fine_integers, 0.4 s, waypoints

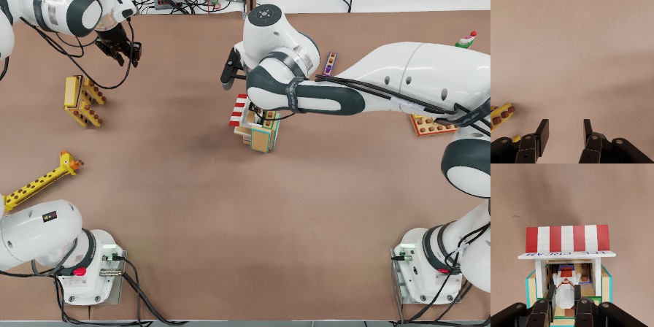R 414 -8 202, -1 0 -100, 96 -27 -1, 24. L 582 418 203, -1 0 -100, -19 -98 0, 44. Camera -89 23 1038, 35 1 -94, 0 -100 -1
41444,-785,20249,-25020,-18893,38,2388,58210,41812,20286,31250,-2921,-89,4357

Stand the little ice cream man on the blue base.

41643,-1186,20049,-25010,-19137,-159,0,58239,41730,20348,31261,-2815,-23,4357
